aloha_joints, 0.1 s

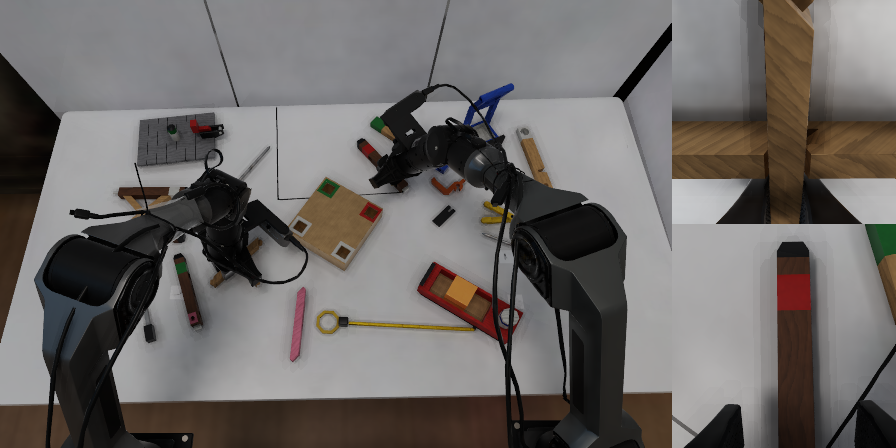R joints 19 130 -94 16 28 -30, 507 -101 50, 40 30 -86, 59 -81 0, 48. L joints -21 120 -73 9 59 19, 316 211 15, -18 18 -97, -72 -69 0, 11. Camera 1 4 861, 43 1 -90, -3 -100 -2
[-0.364, 2.098, -1.271, 0.158, 1.025, 0.338, 0.11, 0.325, 2.263, -1.637, 0.283, 0.491, -0.525, 0.48]

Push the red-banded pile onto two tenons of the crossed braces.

[-0.364, 2.098, -1.271, 0.158, 1.025, 0.338, 0.00, 0.332, 2.316, -1.680, 0.284, 0.479, -0.510, 0.48]
